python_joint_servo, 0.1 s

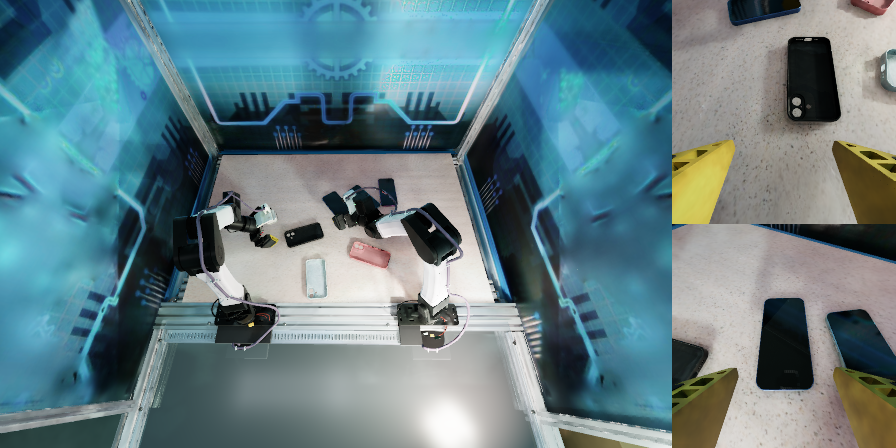R joints 34 110 51 19 0 0, 395 -42 42, 64 43 -64, 56 -83 0, 93. L joints 10 98 50 -32 41 77, 314 247 48, 23 -62 -75, -94 -33 -2, 93. Camera -191 -5 972, 50 1 -87, 0 -100 -1
right.servo_j([0.594, 1.924, 0.893, 0.337, 0.001, -0.005])
right.gripper.move(0.093)
left.servo_j([0.173, 1.717, 0.869, -0.553, 0.722, 1.343])
left.gripper.move(0.093)

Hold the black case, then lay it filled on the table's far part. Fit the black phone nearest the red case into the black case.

right.servo_j([0.595, 2.021, 0.897, 0.420, 0.001, -0.002])
left.servo_j([0.098, 1.645, 0.721, -0.426, 0.748, 1.244])
